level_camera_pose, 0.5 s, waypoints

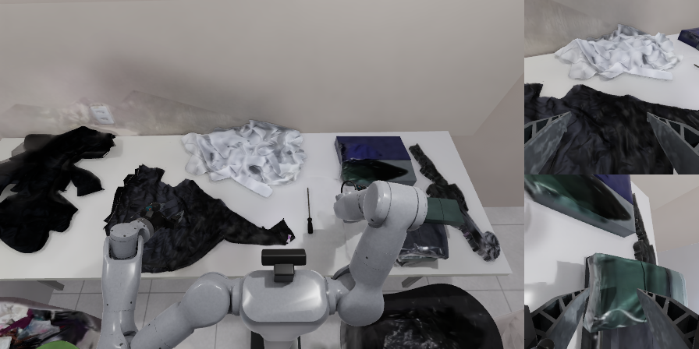R 428 1067 581, 65 65 39, 72 -69 -7, 49. L -359 1040 551, 32 57 76, 93 -1 -38, 83. Camera 1247, -2 83 56, 100 2 0
R607767395565565539572431493049 L410760388532557576593499462083

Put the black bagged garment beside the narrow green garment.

R602762392566565539572431493050
